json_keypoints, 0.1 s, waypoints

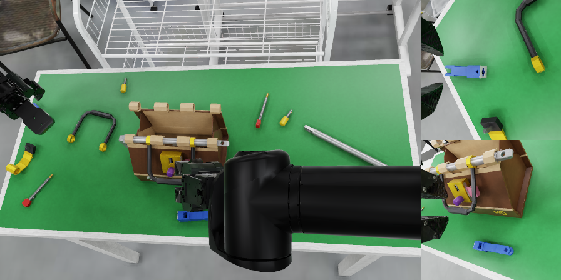R 384 4 200, 30 52 -80, -92 -5 -38, 23. L 601 457 111, 29 34 -89, -79 61 -3, 42. Camera 157 -198 915, 40 19 -90, 10 -98 -16
{"right": {"points": [348.2, -57.4, 296.3, 404.4, 5.6, 208.3, 364.5, 3.3, 191.8]}, "left": {"points": [566.2, 416.3, 218.0, 577.1, 475.9, 110.0, 625.8, 438.2, 111.6]}}

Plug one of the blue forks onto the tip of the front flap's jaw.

{"right": {"points": [348.4, -57.1, 296.5, 404.5, 5.7, 208.3, 364.2, 3.3, 191.8]}, "left": {"points": [569.2, 421.3, 212.7, 581.0, 484.7, 106.7, 629.7, 445.6, 107.2]}}
